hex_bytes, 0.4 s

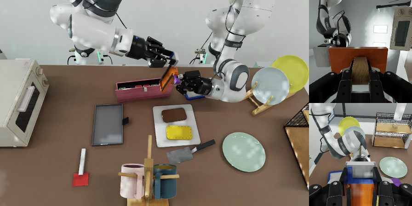R 73 521 585, 92 39 9, 10 -1 -99, 41. L 93 632 583, -92 -38 -10, -37 93 -4, 25. Camera 894, 2 81 59, 100 -3 0

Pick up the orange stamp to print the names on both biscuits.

7FE807808800800800FB2800800800800800800FF4
